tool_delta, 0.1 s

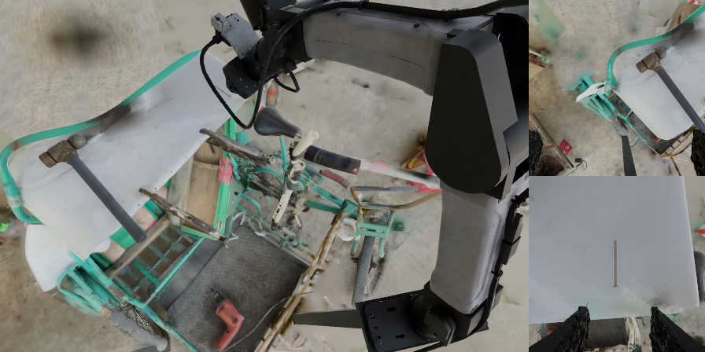R -5 494 433, -38 86 33, 66 0 75, 40. L -389 243 156, -10 88 47, 99 2 17, 94. Camera 564, 9 90 42, 100 -9 0

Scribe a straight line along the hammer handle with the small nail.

R518492524503505495499
